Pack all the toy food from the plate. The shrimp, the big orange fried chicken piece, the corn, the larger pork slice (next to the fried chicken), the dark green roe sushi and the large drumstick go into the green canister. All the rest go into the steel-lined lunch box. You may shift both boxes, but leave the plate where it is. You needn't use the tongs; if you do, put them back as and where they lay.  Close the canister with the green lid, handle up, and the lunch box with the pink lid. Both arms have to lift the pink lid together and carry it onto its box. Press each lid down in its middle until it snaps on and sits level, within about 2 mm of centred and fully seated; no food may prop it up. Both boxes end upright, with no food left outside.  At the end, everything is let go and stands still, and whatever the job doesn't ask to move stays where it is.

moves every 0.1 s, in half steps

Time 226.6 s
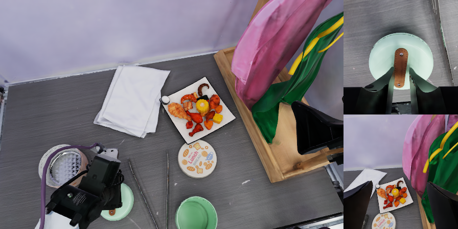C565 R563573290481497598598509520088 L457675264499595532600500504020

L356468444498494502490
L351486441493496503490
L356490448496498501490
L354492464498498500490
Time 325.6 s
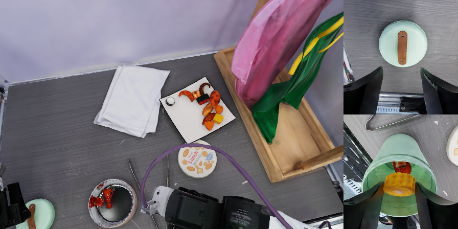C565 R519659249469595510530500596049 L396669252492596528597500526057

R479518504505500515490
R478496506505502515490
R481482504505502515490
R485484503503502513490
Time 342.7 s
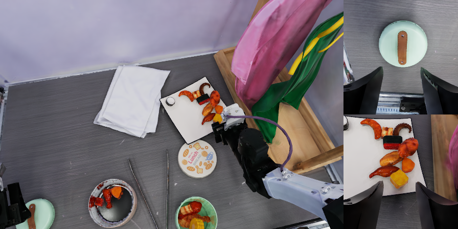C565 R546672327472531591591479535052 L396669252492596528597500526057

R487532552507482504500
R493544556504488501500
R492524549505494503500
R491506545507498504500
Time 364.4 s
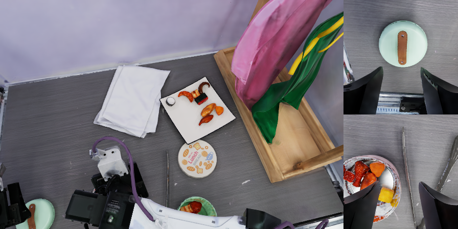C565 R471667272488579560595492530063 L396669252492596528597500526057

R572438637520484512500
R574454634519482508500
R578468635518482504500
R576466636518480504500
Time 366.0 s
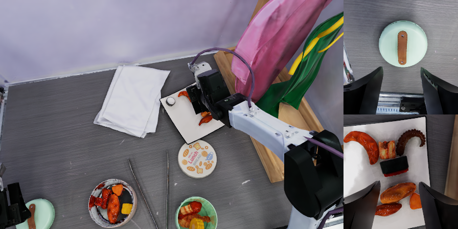C565 R536678350491572569592479534063 L396669252492596528597500526057

R479460532517490508500
R472460527515490507500
R475462523515492507500
R475462523515492507500
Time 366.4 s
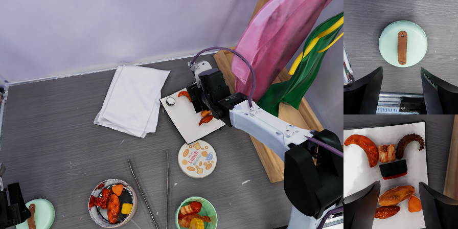C565 R536677351490571570591479535063 L396669252492596528597500526057

R478466520513494507500
R483472515509496504500
R488480508505498503500
R494488501
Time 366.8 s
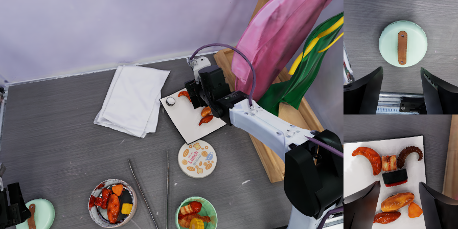C565 R533673354486567573591480536063 L396669252492596528597500526057

R499496496
R501498496
R503498496
R503498496
R503498496
R503498496
R503498496
R503498496
R503498496
R503500496
R503498496
R503498496
R503500496
hold
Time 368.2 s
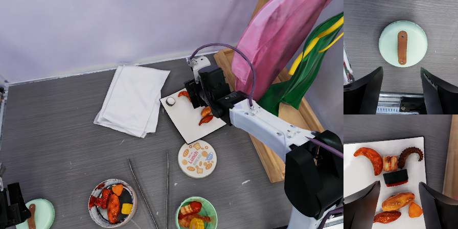C565 R533673354486566573591480536063 L396669252492596528597500526057

R503502496
R503504496
R503504496
R500504498
R500504498
R492510498500480498500
R482516500500460498500
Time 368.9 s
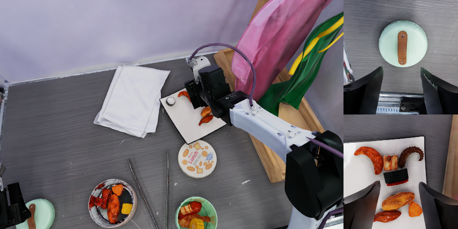C565 R533673354485567573591480537063 L396669252492596528597500526057

R485536505500462500500
R490548518502474502500
R498562528504486503500
R507578534504494503500
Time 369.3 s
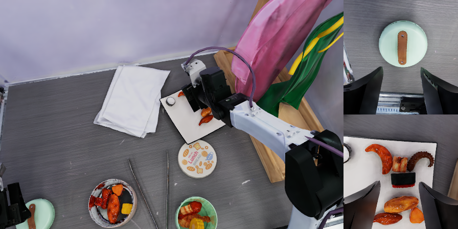C565 R530675353474566570584479551063 L396669252492596528597500526057

R511580527
R511572517
R508548512
R505532513
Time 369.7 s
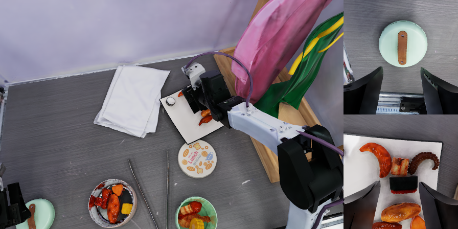C565 R530681355473566570583479551063 L396669252492596528597500526057

R508532512
R508536510
R509536508
R507530504
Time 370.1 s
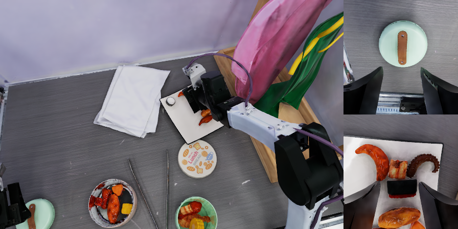C565 R531684356473566570583479551063 L396669252492596528597500526057

R504516499
hold
hold
hold
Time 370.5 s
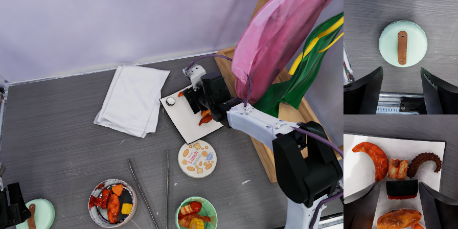C565 R531685356473566570583480552063 L396669252492596528597500526057

R500498498498500498460
R500498498498500498460
R500498498498500498460
R500498498498500500460
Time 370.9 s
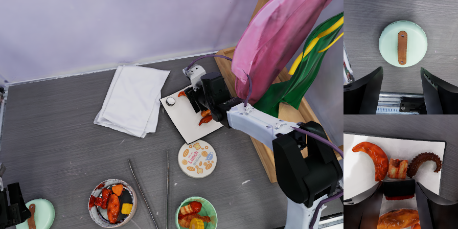C565 R531685356473566570583479552050 L396669252492596528597500526057

R500498500498500500460
R500498498498500500460
R500460482496500497490
R501422464493500496490
R497394426487492493490
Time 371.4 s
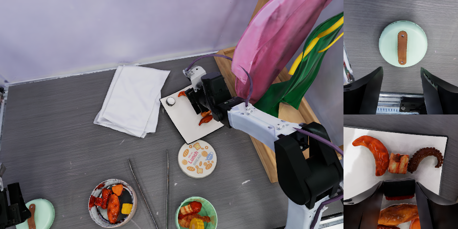C565 R532685354474569568583480552050 L396669252492596528597500526057

R492366402487486495490
R476350379491478496490
R470362357487472495490
R471378345483468494490
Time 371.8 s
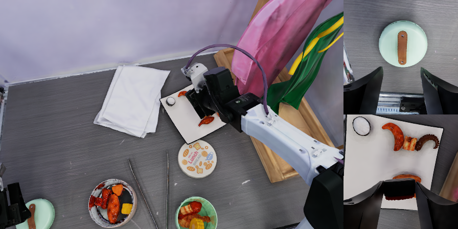C565 R530663338471574561577481561050 L396669252492596528597500526057

R478394338479468492490
R483406335477468491490
R483408333479470492490
R479408334481470494490
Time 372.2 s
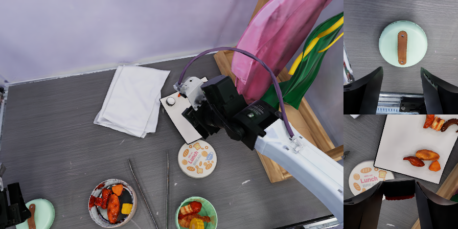C565 R527651314466581548566484574050 L396669252492596528597500526057

R479412334483470494490
R480432328481472494490
R485454323477474493490
R486470321477476493490
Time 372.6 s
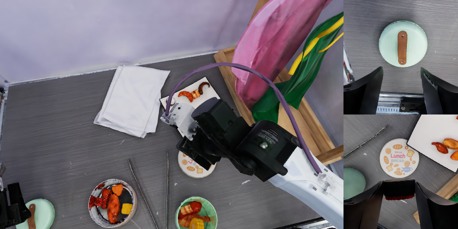C565 R522642290463586534551488585050 L396669252492596528597500526057

R485476323476478495490
R485482323478480496490
R487488326478480496490
R487498346481480494490
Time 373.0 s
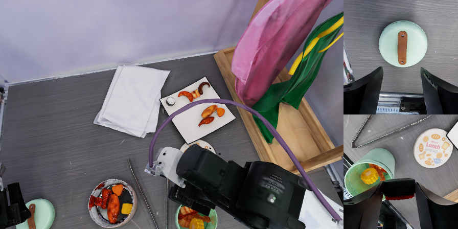C565 R518639267460589522538494592050 L396669252492596528597500526057

R487508367484480490490
R495510417487490493490
R501508455493498494490
R505506485495504497490
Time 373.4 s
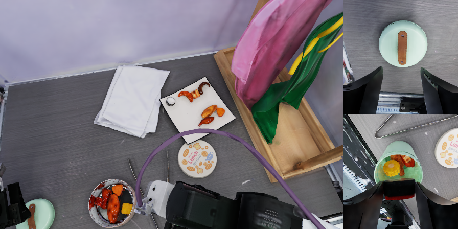C565 R515640251461591512527499596050 L396669252492596528597500526057

R506506493496504497490
R505506495
R505506495
R505504495
